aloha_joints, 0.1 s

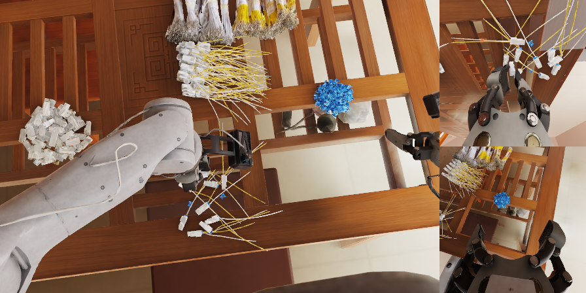R joints -87 -73 113 -117 -57 -25 65, 454 -346 157, 78 22 -58, 26 -96 -1, 121. L joints 14 -68 -1 -78 28 -35 -67, 424 64 44, -1 -12 -99, -100 4 0, 9. Camera 193 41 979, 29 -3 -96, -12 -99 0
[0.237, -1.185, -0.010, -1.356, 0.490, -0.607, -1.161, 0.08, -1.524, -1.275, 1.979, -2.048, -0.989, -0.437, 1.139, 1.00]

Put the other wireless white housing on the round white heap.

[0.225, -1.163, -0.017, -1.370, 0.474, -0.617, -1.170, 0.00, -1.524, -1.275, 1.979, -2.048, -0.989, -0.437, 1.139, 1.00]
